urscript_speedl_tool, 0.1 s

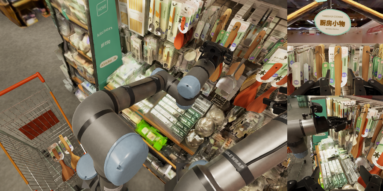R 445 468 315, -44 53 72, 86 1 51, 88. L 353 473 580, 63 0 78, 78 -1 -63, 43. Camera 1884, 1 84 55, 100 -1 0

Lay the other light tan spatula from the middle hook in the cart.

speedl(in_tool([0.000, 0.000, 0.000, 0.00, 0.00, 0.00]), a=5) # right
rq_move(0) # right
speedl(in_tool([0.005, 0.004, 0.243, 0.00, 0.00, 0.00]), a=5) # left
rq_move(128) # left
